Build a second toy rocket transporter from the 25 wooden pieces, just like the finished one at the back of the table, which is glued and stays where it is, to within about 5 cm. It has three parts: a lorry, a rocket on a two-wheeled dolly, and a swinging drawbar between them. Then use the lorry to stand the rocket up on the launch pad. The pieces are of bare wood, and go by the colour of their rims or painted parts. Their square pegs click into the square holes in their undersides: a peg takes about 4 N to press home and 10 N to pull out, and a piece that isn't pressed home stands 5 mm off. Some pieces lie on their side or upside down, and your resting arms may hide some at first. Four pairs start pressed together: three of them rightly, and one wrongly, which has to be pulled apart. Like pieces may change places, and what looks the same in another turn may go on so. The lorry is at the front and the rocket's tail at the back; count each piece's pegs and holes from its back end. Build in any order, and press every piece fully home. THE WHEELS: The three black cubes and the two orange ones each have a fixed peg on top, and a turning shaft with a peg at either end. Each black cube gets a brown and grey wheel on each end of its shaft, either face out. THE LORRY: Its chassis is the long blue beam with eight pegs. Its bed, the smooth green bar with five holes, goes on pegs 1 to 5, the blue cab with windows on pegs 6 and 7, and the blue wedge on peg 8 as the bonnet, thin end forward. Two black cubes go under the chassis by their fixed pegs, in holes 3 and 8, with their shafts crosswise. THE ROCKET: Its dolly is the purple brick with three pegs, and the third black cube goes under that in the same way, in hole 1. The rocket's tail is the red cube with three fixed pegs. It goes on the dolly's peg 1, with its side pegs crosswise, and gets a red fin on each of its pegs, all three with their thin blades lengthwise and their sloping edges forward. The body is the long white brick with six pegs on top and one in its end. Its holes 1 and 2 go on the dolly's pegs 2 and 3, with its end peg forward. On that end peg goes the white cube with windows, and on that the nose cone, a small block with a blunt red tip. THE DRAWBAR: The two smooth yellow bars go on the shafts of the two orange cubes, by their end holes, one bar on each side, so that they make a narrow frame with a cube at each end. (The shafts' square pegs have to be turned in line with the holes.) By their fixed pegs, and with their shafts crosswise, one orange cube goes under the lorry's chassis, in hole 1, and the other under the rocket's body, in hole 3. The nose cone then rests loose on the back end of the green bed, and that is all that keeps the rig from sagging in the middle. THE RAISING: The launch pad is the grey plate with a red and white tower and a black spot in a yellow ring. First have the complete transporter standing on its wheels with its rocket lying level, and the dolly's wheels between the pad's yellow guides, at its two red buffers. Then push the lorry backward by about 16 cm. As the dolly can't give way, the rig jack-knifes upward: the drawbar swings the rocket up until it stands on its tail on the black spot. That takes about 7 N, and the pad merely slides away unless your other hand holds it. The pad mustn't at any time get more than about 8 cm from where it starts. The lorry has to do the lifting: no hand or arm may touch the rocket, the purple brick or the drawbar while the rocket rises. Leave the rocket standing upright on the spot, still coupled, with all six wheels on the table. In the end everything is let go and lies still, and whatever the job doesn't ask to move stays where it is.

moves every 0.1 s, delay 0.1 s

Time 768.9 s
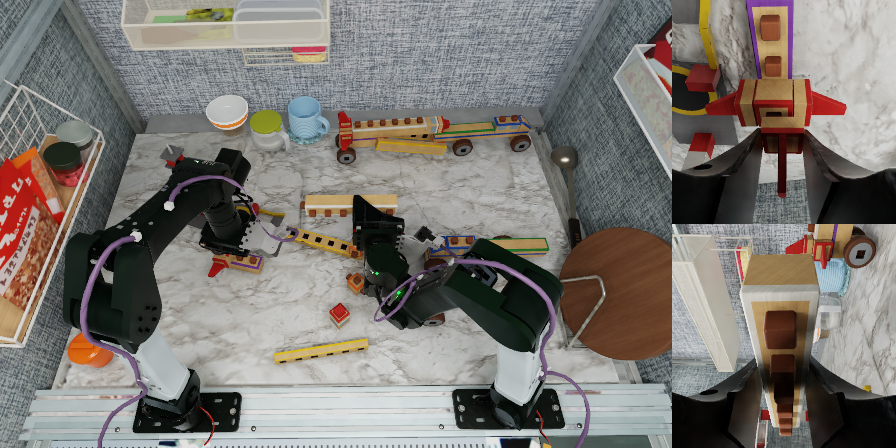C558 R510676375504498600502600502032 L436694357500600501476501403031

L501498503
L500498502
L500498501
hold
hold
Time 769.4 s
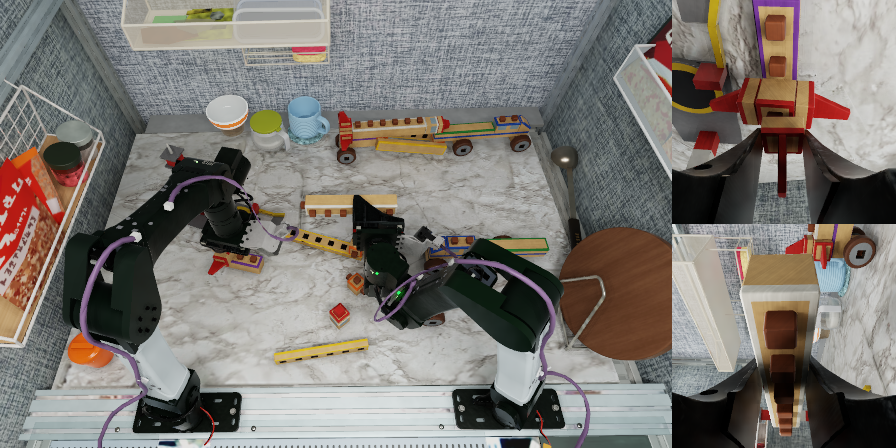C558 R510676375504498600502600502032 L436694358501600502476502403031

L499498499
L499494499
L499491499
L499487499
L499483499
L499483500
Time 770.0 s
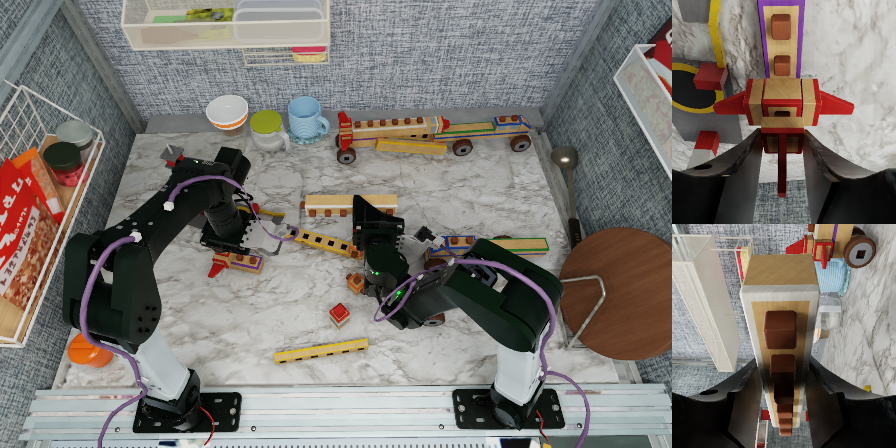C558 R510676375504498600502600502032 L436694358501600502476503403031

L499484501
L499487500
L499489499
L499489500
L499489500
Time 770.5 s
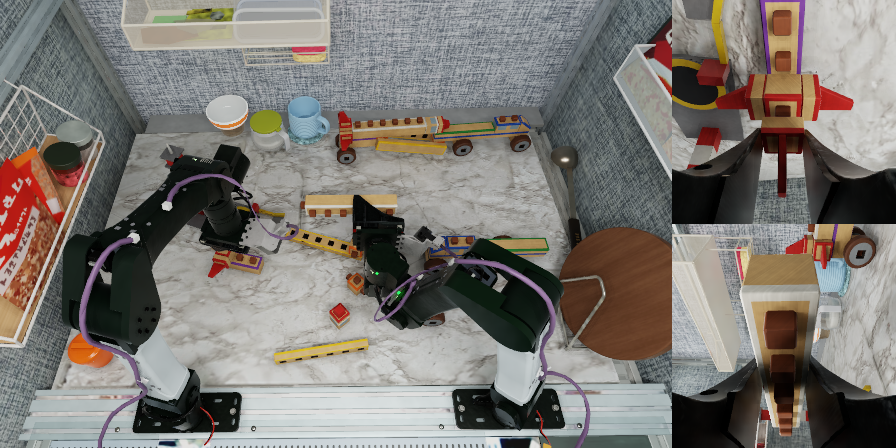C558 R510676375504498600502600502032 L436693359501600503476503403031

L499489501
L499489501
L499489501
L499489501
L500489500
L500491500
L499494499
L498497499
L499498499
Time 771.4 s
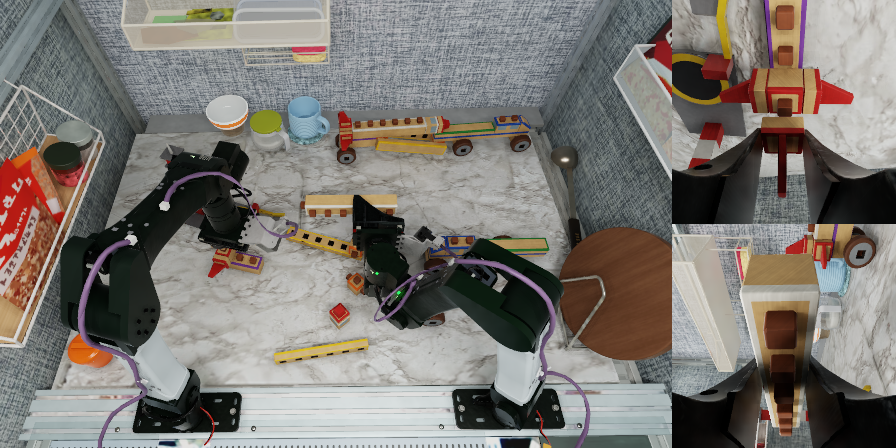C558 R510676375504498600502600502032 L436691359501600504476504403031

L499497500
L499497500
L499498500
L499498500
L499498500
L499498500
L499498500
L500498500
L499498500
L500498500
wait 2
L501501501
L502504502499500500490
L502505502
L502507502
L503510501
L502512501
L502513500
L502513499
L502513499
L502513499
L502513499497500501490
L502513498497500501490
L501512498497500501490
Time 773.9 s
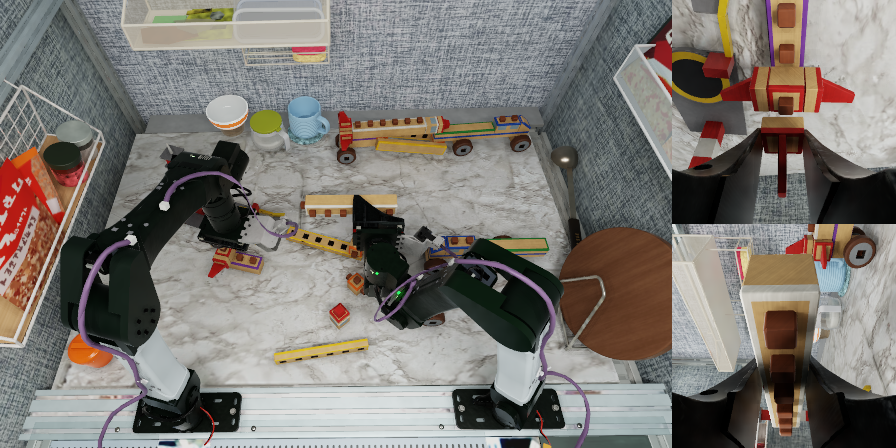C558 R510676375504498600502600502032 L436690359500600504476504403031

L501512498497500501490
L501512498497499501490
L500512498497499501490
L501512498497499501490
L501512498497500501490
L501512498497500501490
L501512498497500501490
L501512498497500501490
L501512498497500501490
L501512498497500501490
L500509498
L500504499
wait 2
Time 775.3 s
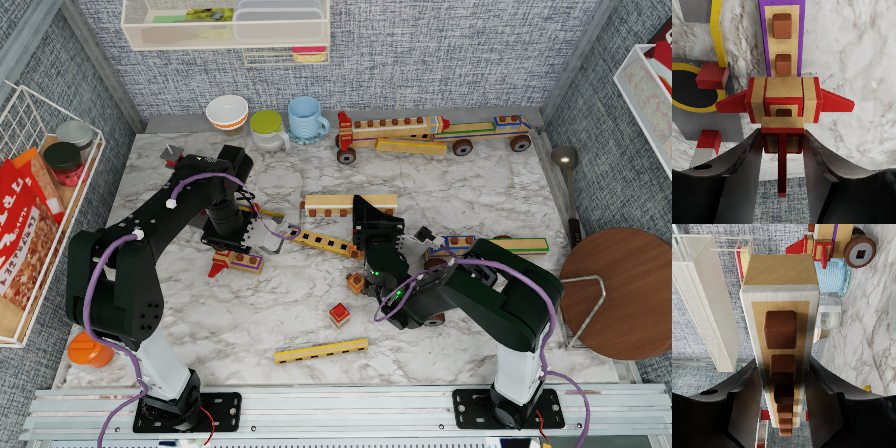C558 R510676375504498600502600502032 L437693359499600501476501403031

hold
L499500499
L499500499500499500490
hold
hold
hold
hold
L499499501
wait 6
L499504500498500500490
L500510500496500500490
L500511499495500501490
L500512499495500501490
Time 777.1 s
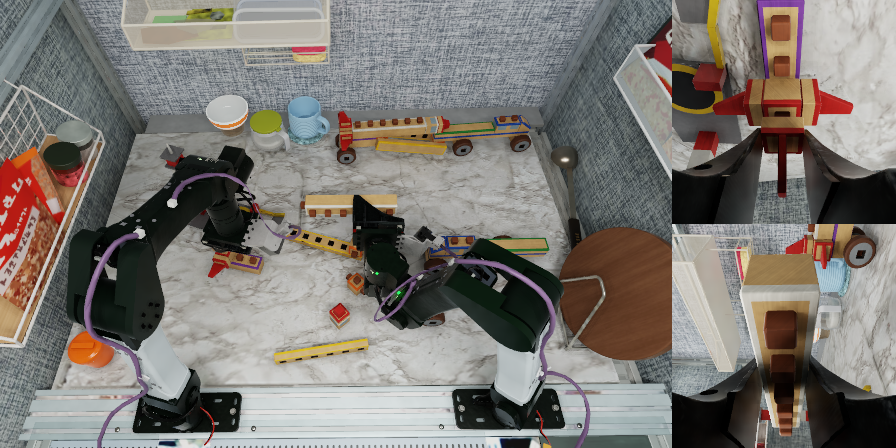C558 R510676375504498600502600502032 L437695359499600500477500403031

L501511497496500499490
L502512496497500498490
L502516493496500498490
L503520491495500497490
L504523489495500496490
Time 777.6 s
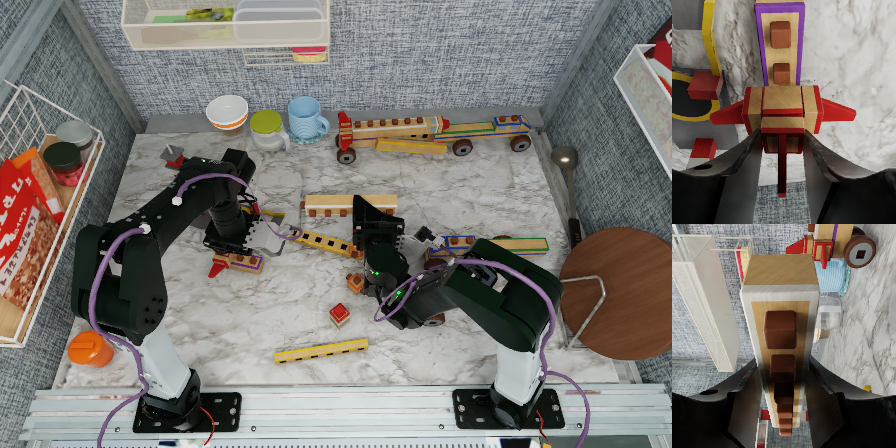C558 R510676375504498600502600502032 L437697359498600499477499403031

L504527487494500496490
L504525487494500496490
L504525487492501496490
L505524487492501497490
L505524488491500497490
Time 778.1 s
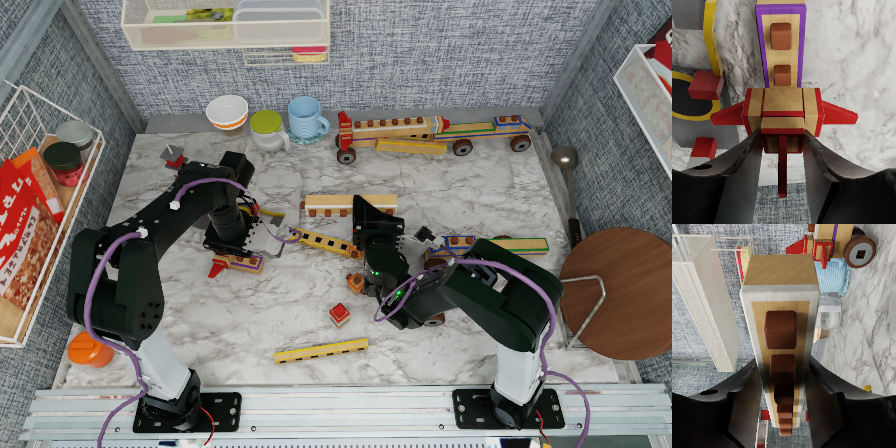C558 R510676375504498600502600502032 L437697358499600502477501403031

L503517491494500497490
L502509495497500498490
L501501499499501499490
L500494503502501500490
L500494503
L500495503
L500495503
L500495503
L500495503
L500495503
L500495503
L500495503
L500495503
L500495503
L500495502
L500495502
L500495502
L500495502501500499519
L500495502501500499519
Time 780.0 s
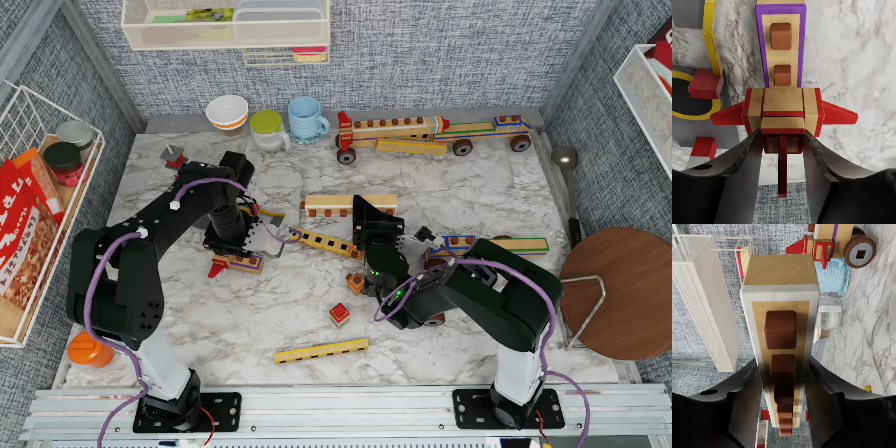C558 R510676375504498600502600502032 L436697359499600502477501403031

L500495502501500499518
L500496501
L500497500
L500498500
hold
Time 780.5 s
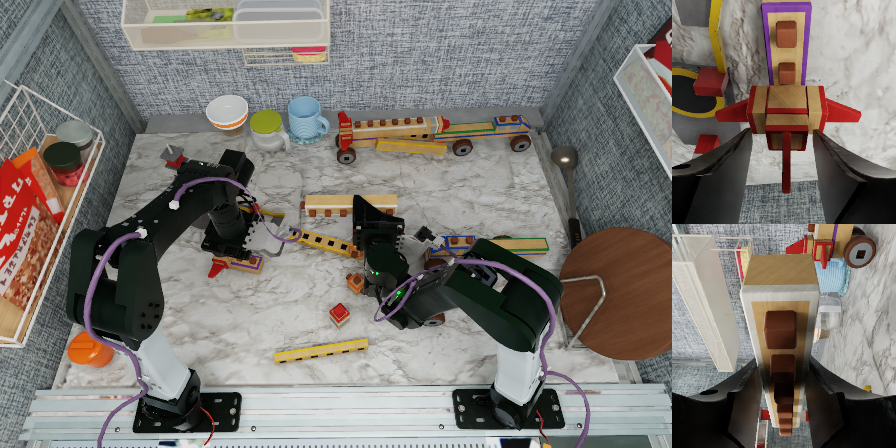C558 R510676375504498600502600502032 L437696359499600503477503403049

R505500501498500496490 L500489500
R510499503495500493490 L500479498
R515499504492500489490 L500470498
R517498504490499487490 L500465495
R516502503489498486490 L499468492497500501500
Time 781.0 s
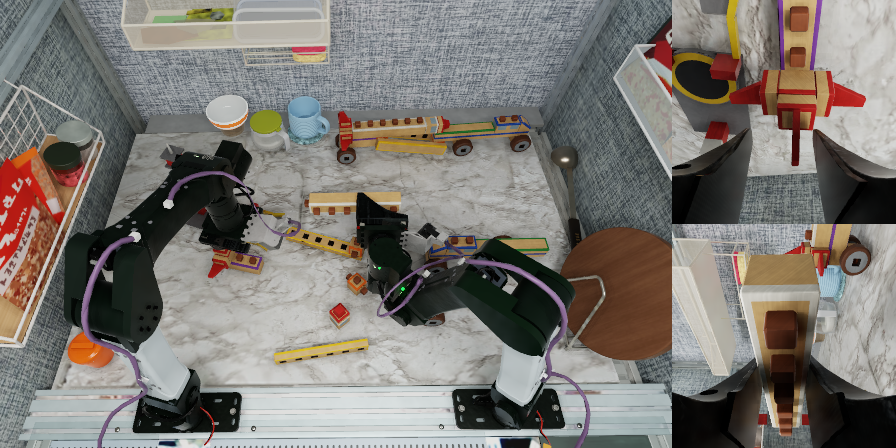C558 R513675377505501600505600499032 L437690361500600506477506403049

R515510503486498484490 L498472490495500501500
R514517503485498483490 L498478488495500501500
R514517502484498483490 L498480488495500501500
R514513503485497484490 L498495489495500501500
R514509504485497485490 L499506491495500501500
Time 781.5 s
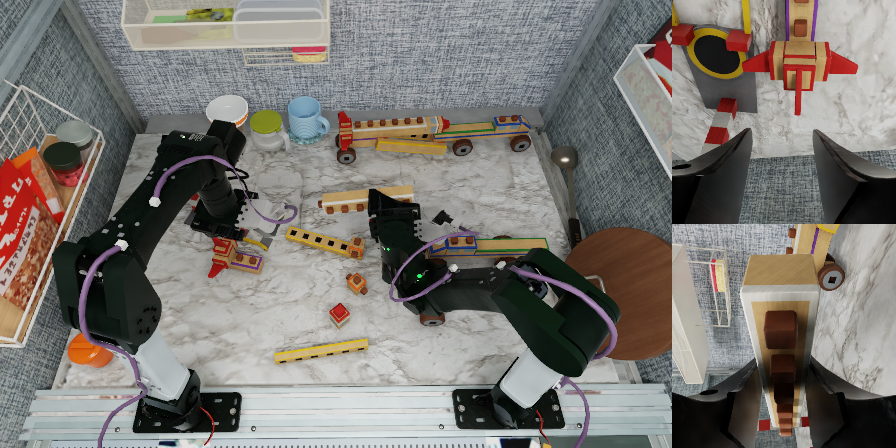C558 R520677378505515599519597484032 L437677361500600507477507403049

R513505505486498487490 L499511493496500501500
R513503505486498488490 L499511493496500501500
R513504504485497488490 L499511493496500501500
R515505504484497488490 L499511492495500501500
R516505504483498488490 L499511492495500501500
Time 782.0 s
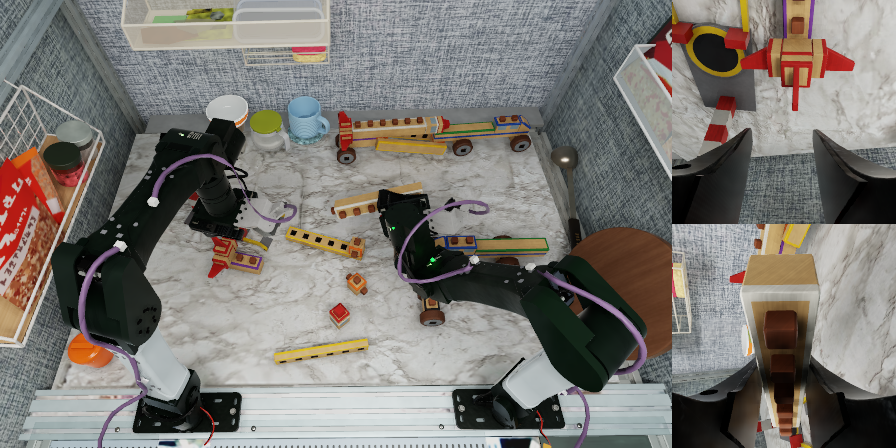C558 R526679380507528596529591471032 L437677361500600506477506403049

R516506504483498489490 L499511492495500501500
R517507502482498490490 L499511492495500501500
R518507502481498490490 L499511492495500501500
R519508501480498491490 L499510493496500501500
R519507501480497492490 L500507495497500501500
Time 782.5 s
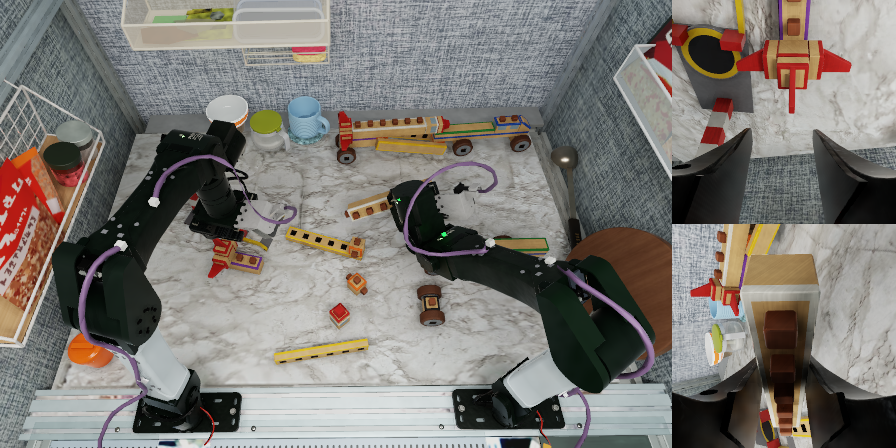C558 R533682383510546588537581454032 L437679360500600505477505403049

R520512500479497492490 L501504498
R521517499477498492490 L501503500
R521521499475498492490 L501502500
R520522498474498493490 L501502500
R522522497473498495490 L501503500
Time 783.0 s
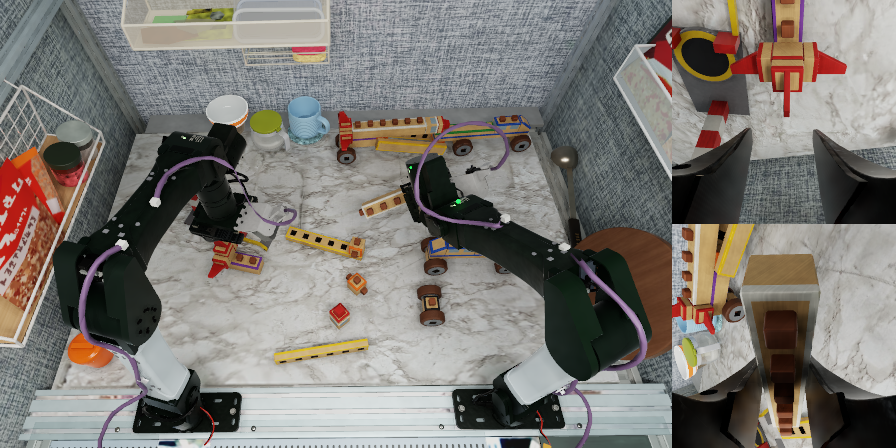C558 R540683386513563577540568438032 L436679359499600504477503403049

R522521496473498496490 L501503500
R523521495473498497490 L501503500
R522521493472498498490 L501503500
R522522492471499499490 L501503500
R523522491471499501490 L501503500
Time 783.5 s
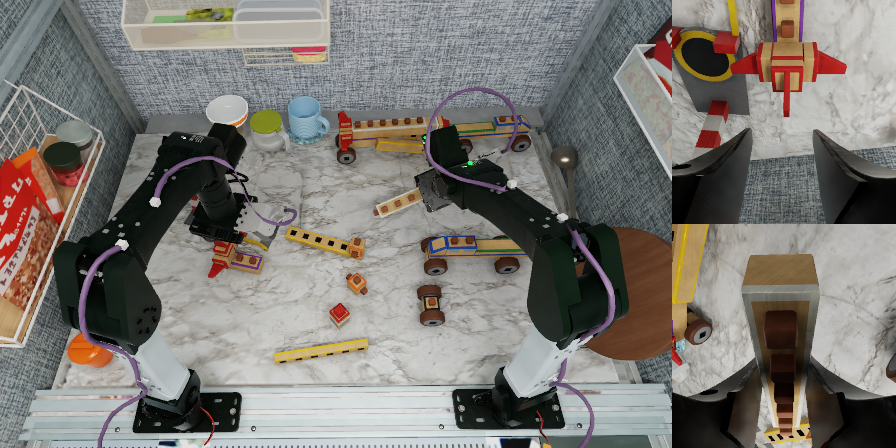C558 R549688390515580558538549422032 L436679359499600504477503403049

R523524490471500502490 L500502500
R524525487470500503490
R522524486471500504490
R519523485472500506490
R517521484474500506490
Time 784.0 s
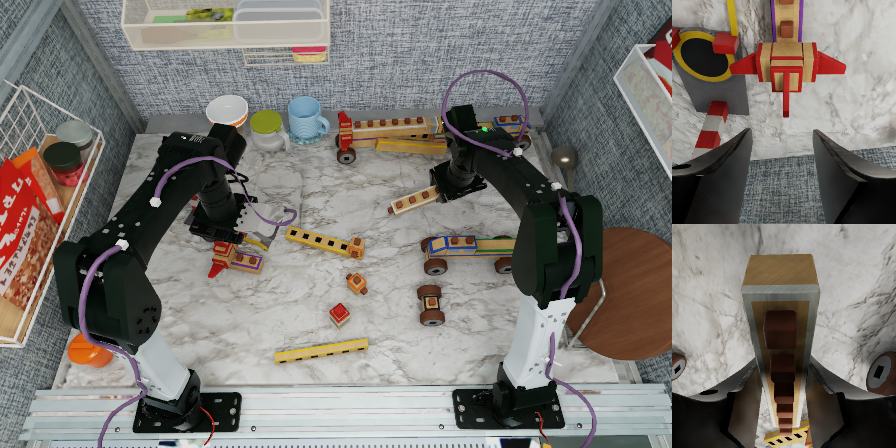C558 R558695393512593534532529410032 L436680359499600503477503403049

R514518483475500506490
R512517483477500506490
R510515482478500506490
R508516481481500505490
R506516480483499504490
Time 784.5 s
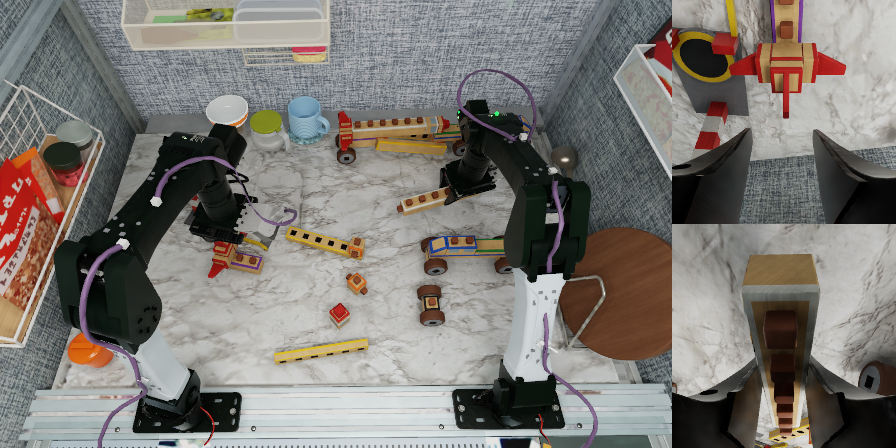C558 R564701395506599515526513404032 L436680359499600503477503403049

R504515480485499503490
R502510482488498503490
R500509485490498502490
R500508485492498501490
R500510486492498501490
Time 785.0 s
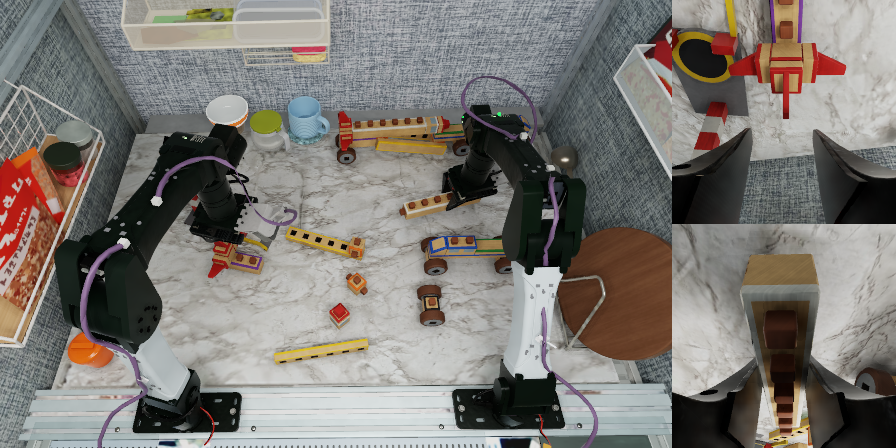C558 R566706394502600508524507403032 L436680359499600503477502403049

R500512486492498501490
R500514484492498500490
R501513485492498500490
R501512484492498500490
R501510484492498500490
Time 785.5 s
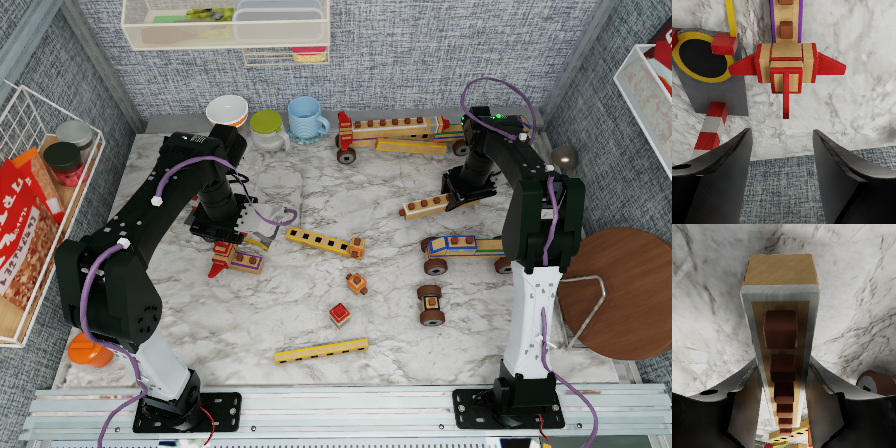C558 R566707394502600507524507403032 L436680359499600503477502403049

R501510484492498500490
R501510484491498500490
R501510483491498500490
R501510483491498500490
R501509483492498500490
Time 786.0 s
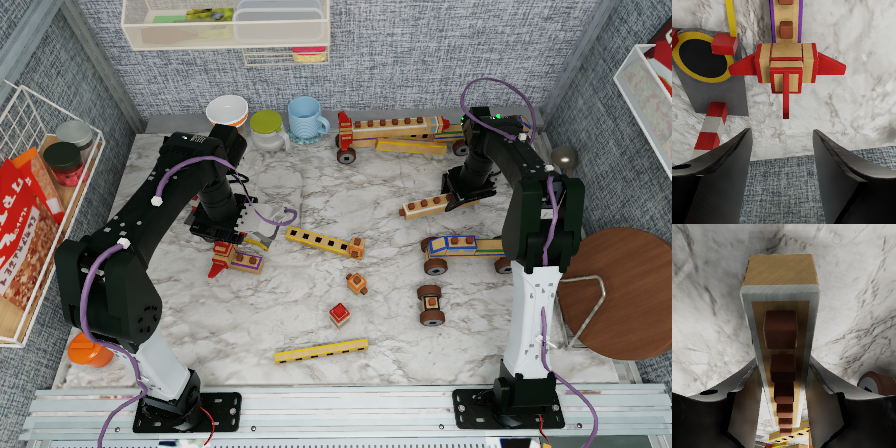C558 R566707394502600508524507403032 L436680359499600503477502403049

R501508483492498500490
R501508483492498500490
R501508484492498500490
R501507484492498500490
R501507484492498500490
R501511484492498500490
R501514484492498500490
R500515484492498500490
R501517484492498500490
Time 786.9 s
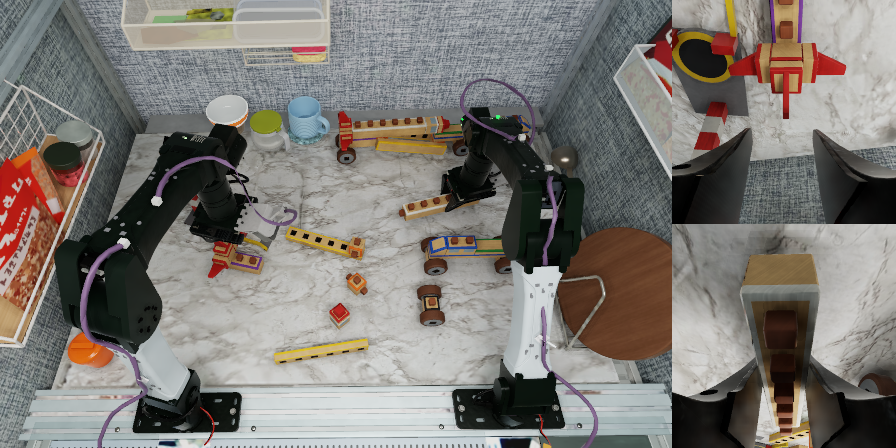C558 R566708394502600508524507403032 L436680359499600503477502403049

R500518484492498500490
R501518484492498500490
R500518484491498500490
R500517484491498500490
R500515484492498500490
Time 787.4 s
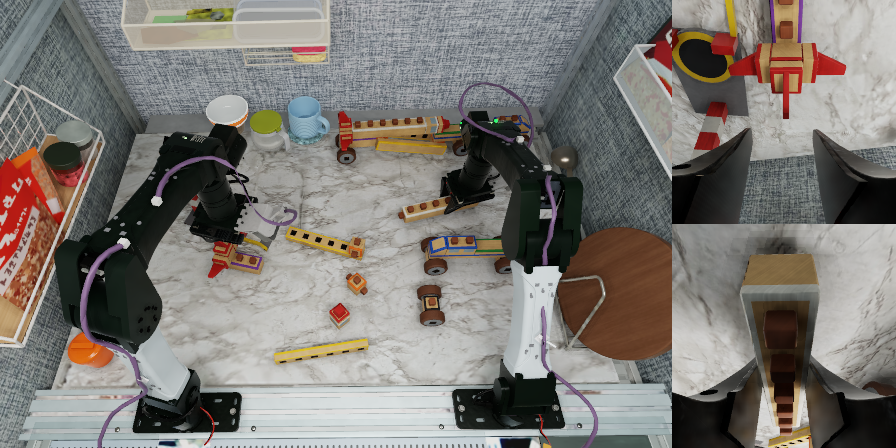C558 R566711394502600508524507403032 L436680359499600503477502403049

R501512484492498500490
R500510484492498500490
R500509484492498500490
R500509484492498500490
R500509484492498500490
R501509484492498500490
R501509484492498500490
R500508484492498500490
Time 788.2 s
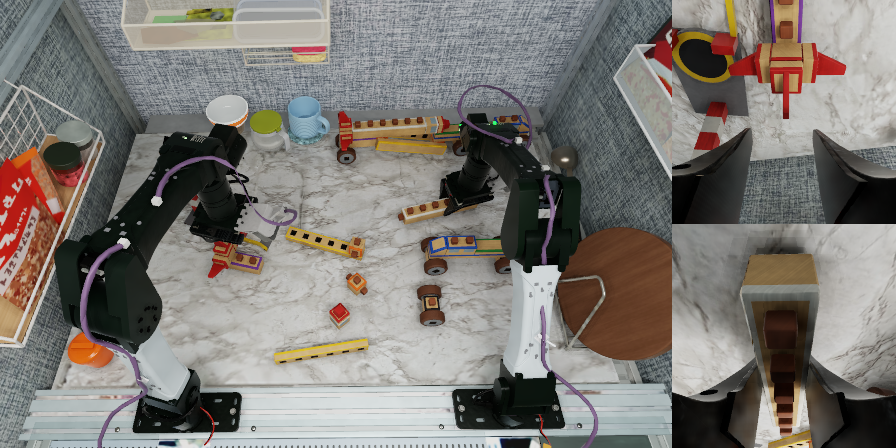C558 R566712394502600507525506403032 L436680359499600503477502403049

R500507484493498500490
R500507485493498500490
R500506485493498500490
R500505485493498500490
R501505486493499500490
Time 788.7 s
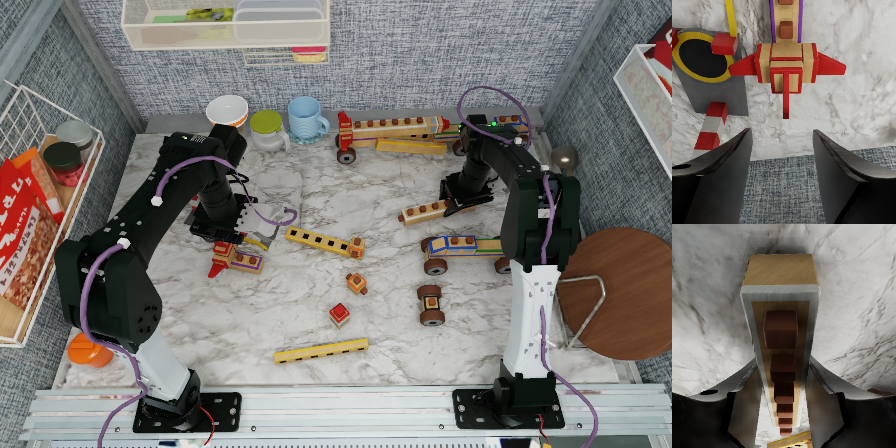C558 R566713394502600506525506403032 L436680359499600503477502403049

R500505486493498500490
R500506486493499500490
R500505486494499500490
R501505487494499500490
R501505486493499500490
R501505486493499499490
R501505486493499499490
R500505487494498499490
R501505487494499499490
R501505487494499499490
R501505486493499499490
R501505486493499499518
R501505486493499499518
R501505487494499499517
R501505487494499499500
R501505487494499499500
R501505486493499499500
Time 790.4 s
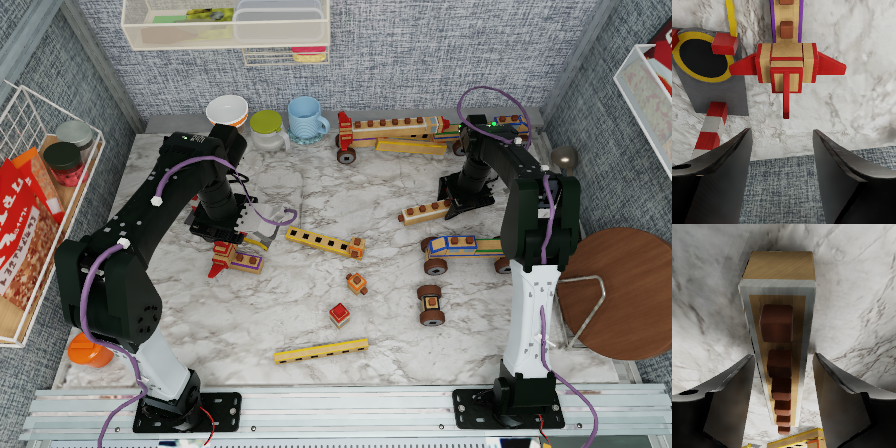C558 R566713394502600506525506403049 L436680359499600503477502403049

R501505486493499499500
R500491489495499500500 L512503492503495499500
R500476493497499500500 L524506485506489498500
R495467492497500497505 L535509477508484496500
R491460492497500494505 L540509472510481494500
R489465488495500493500 L533506478511481493500
R482473483494500487500 L532507481511479492500
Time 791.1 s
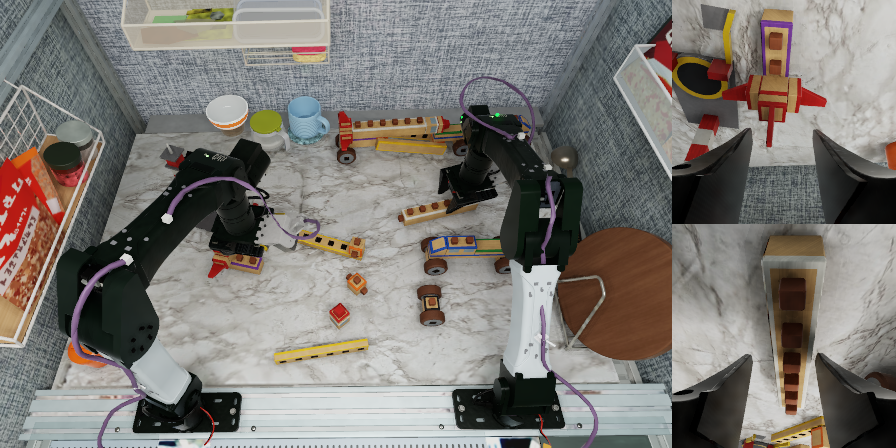C558 R565706396503600508524507403053 L446683352500600507485507401049

R476482479493501483500 L533509481510477491500
R479491478493501482500 L531510483509479491500
R480495479494502481500 L534510481509479489500
R485498481495503479500 L535509481509478487500
R492499484496504480500 L531507483508480488500
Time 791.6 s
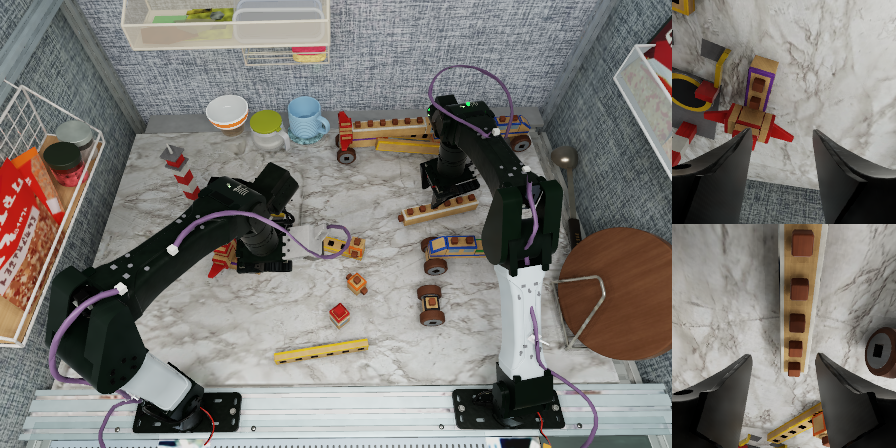C558 R554699393516598509527504404053 L458685344506598517506516402049

R491498484497503480500 L535507482507480486500
R491496484498502481500 L536508482507478484500
R495495486499502482500 L532509484506481486500
R495495486499502483500 L534509482505480484500
R496495486500501483500 L537507483504479482500
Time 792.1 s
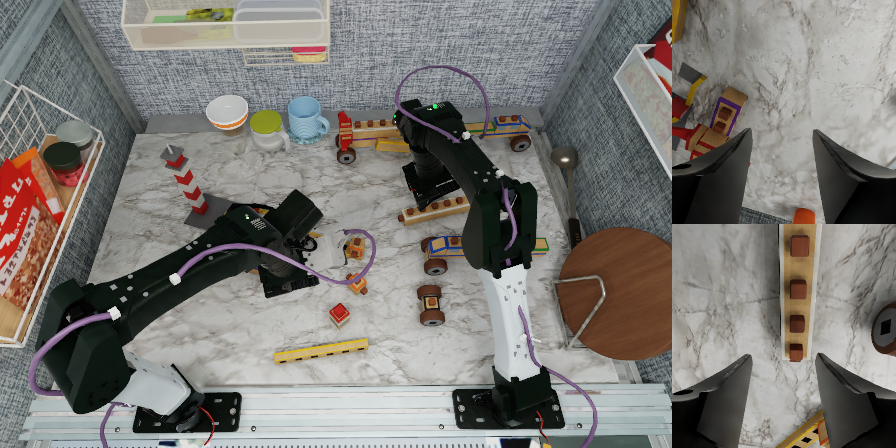C558 R546697391532594511526503403053 L472688335515596524528520406049

R499496487499501484500 L532507486504482484500
R499497487500500485500 L535507484503482482500
R499497488500500485500 L537507484502481481500
R502498488500500486500 L532506487502483483500
R505502489498500488500 L533505487501484482500
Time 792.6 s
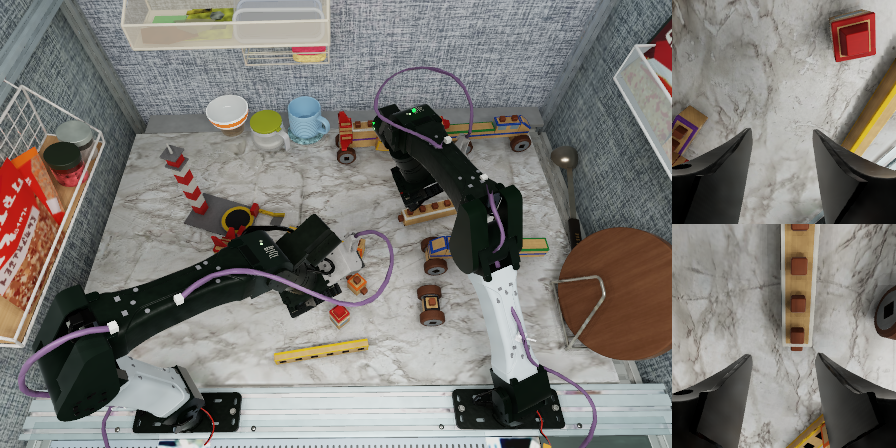C558 R542696390540591515526505403053 L482691328524593528545515412049

R508506490498500490500 L530504490501484483500
R511509491497501491500 L528504490500486484500
R511509491496500491500 L526504491500488485500
R510505492497500492500 L522504495500489487500
R509502493497500493500 L519505496501491488500
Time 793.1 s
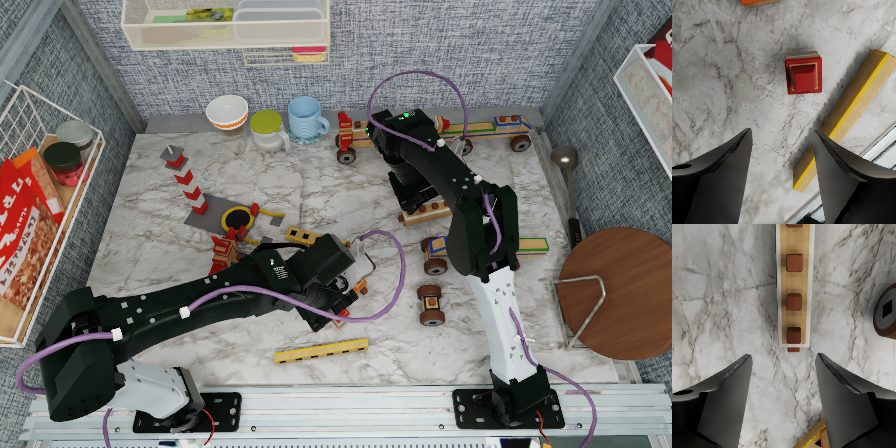C558 R541697389543589516525505403053 L492694323533590530559505420049

R509503493497500493500 L516504497501493490500
R509503492497500493500 L512506499501495492500
R509503492497500493500 L509507502502496494500
R508503492497500493500 L508509503502497495500
R509503492497500493500 L507512503502498496500
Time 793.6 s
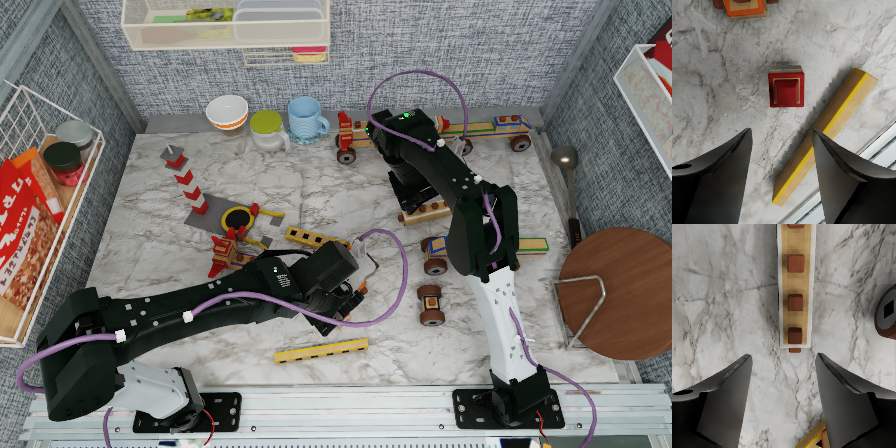C558 R541697390543589516525505403053 L495695322536588531563501423049

R509503492497499493500 L506511503502498496500
R509503492497499493500 L505510502502498497500
R509502491496499493500 L504508502501499498500
R509501491497499493500 L504506502
R509500492497499493500 L503506501
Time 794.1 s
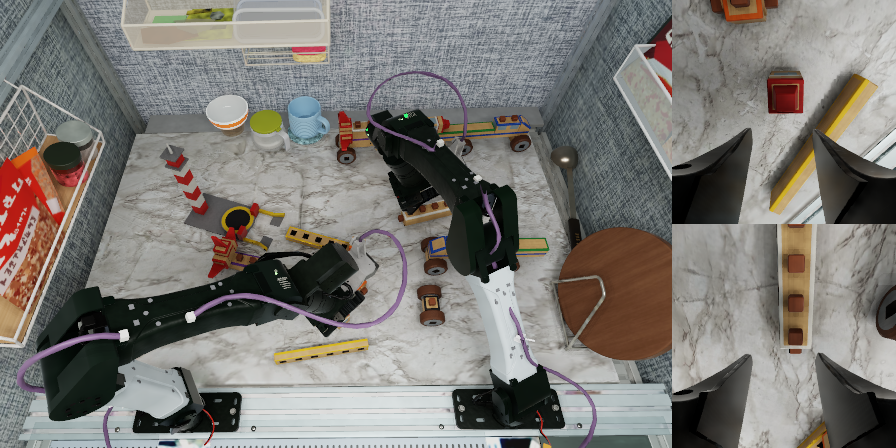C558 R541698390543589516525505403053 L495696322537587532564501423049

R509501492497499493500 L503506501
R509500492497499493500 L503505501502499498500
R509500492497499493500 L503505501502499498500
R509500492497499493500 L503505502502499498500
R509500491497499493500 L503505502502499498500
R509500492497499493500 L503505502502499498500
R508500491497499493500 L503505502502499498500
R507500491496499494500 L503505502502499498500
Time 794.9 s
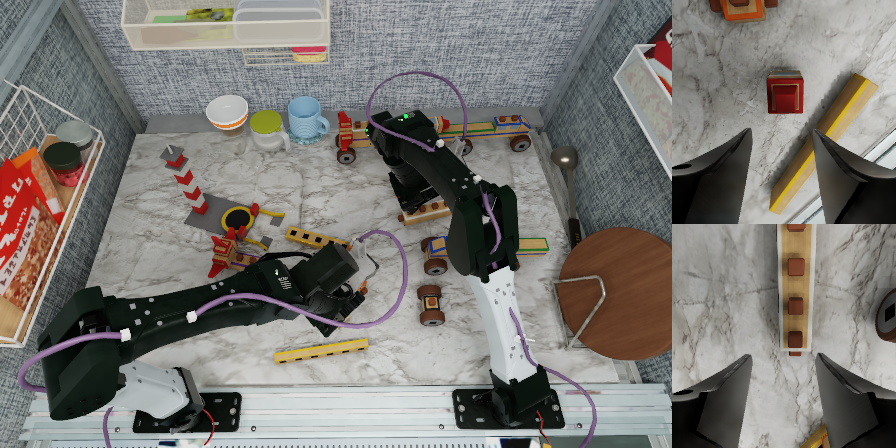C558 R542698390544588516525505403053 L495696322537587532564501423049

R506500491496499494500 L503505501
R506500491496499495500 L502503501
R506500491496499495500 L502501501
R505500491496499495500 L502500501
R505500492497499495500
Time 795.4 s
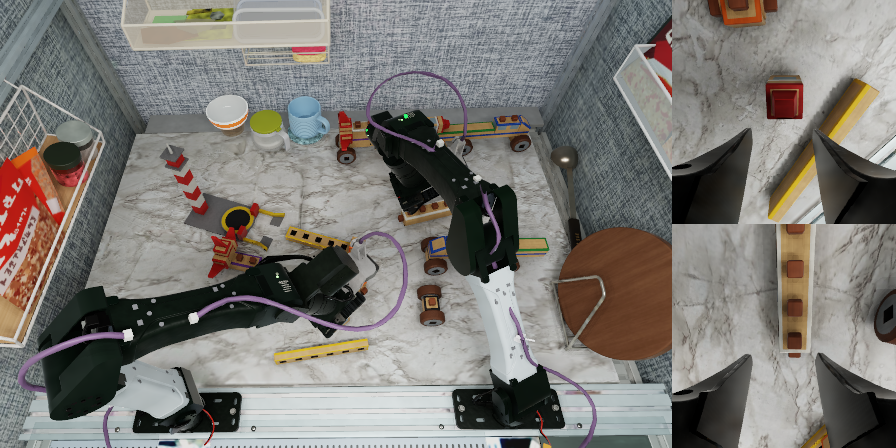C558 R542698390545588516525505403053 L496697322538586533564501423049

R505500491496499495500
R505500492496499495500
R505500492496500495500
R505500492497499495500
R505500492497499495500
R505500493497499495500
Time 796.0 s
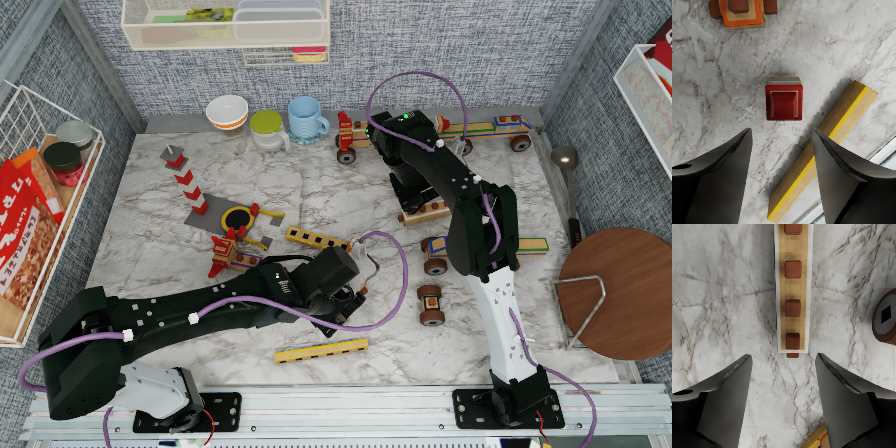C558 R542698389545588516525504403053 L496697322539586534564501424049

R505500493497499495500
R505500493497499495500
R505500493497499495500
R504500493497499495500
R504500493497500496500
R502501494498500497500
R501501496
